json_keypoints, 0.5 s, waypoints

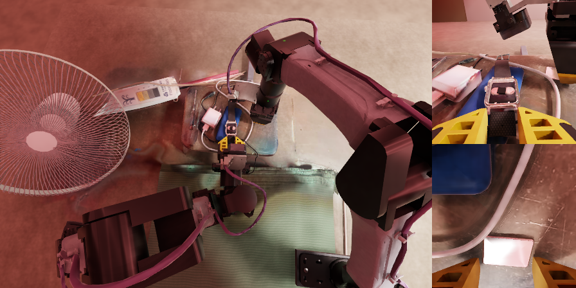R 410 -95 12, -1 -2 -100, 98 -20 -1, 37. L 306 -12 26, 99 7 -9, 7 -100 -1, 20. Camera 153 1 544, 26 5 -96, 11 -99 -3
{"right": {"points": [411.5, -93.6, 132.4, 382.3, -89.8, 12.6, 438.6, -101.0, 12.2]}, "left": {"points": [186.9, -20.6, 37.0, 307.6, -31.8, 26.0, 304.8, 7.8, 26.5]}}

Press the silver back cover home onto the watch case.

{"right": {"points": [405.3, -101.6, 187.2, 387.6, -92.8, 65.9, 439.2, -103.5, 69.1]}, "left": {"points": [187.1, -20.6, 37.1, 307.5, -29.7, 26.0, 305.1, 5.4, 26.6]}}
